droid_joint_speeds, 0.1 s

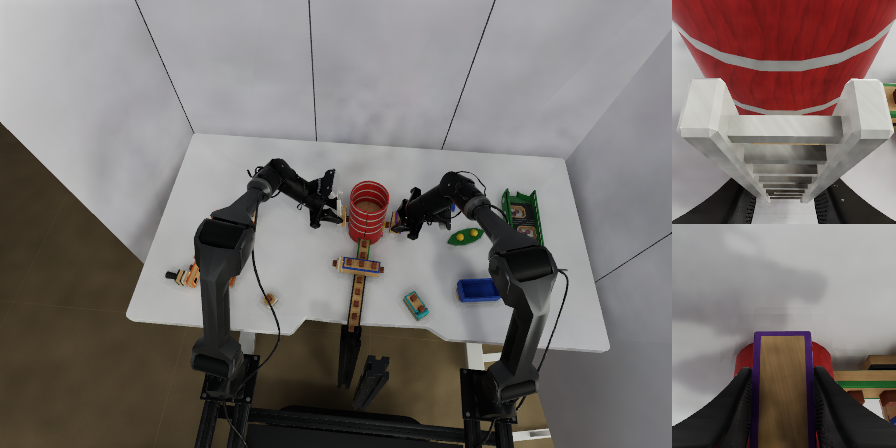R joints 17 117 -88 32 58 96, 392 -81 62, 4 50 -87, -100 8 0, 31. L joints -10 120 -90 -50 65 107, 403 76 71, -4 -72 -69, -100 7 -1, 31. Camera -149 49 993, 49 3 -87, 7 -100 1

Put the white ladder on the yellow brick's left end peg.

[0.04, 0.02, -0.04, -0.01, -0.01, 0.05, 1.00, 0.00, 0.00, 0.00, 0.00, 0.00, 0.00, 1.00]
